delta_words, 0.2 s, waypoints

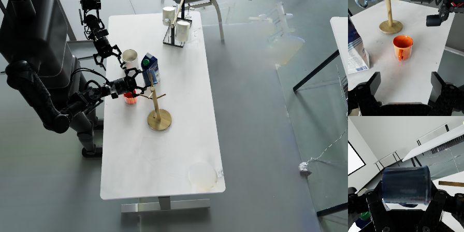R -132 1232 840, 94 2 35, 30 48 -82, 73. L -330 1317 968, 42 57 -70, -85 -2 -52, 88. Camera 1443, 0 89 46, 100 0 0

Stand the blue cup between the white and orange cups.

R left 18 down 3 near 4 tipnear 8 ccw 4 tipright 3 close 40 L right 5 up 21 near 6 tipaway 1 cw 4 tipleft 6 open 1
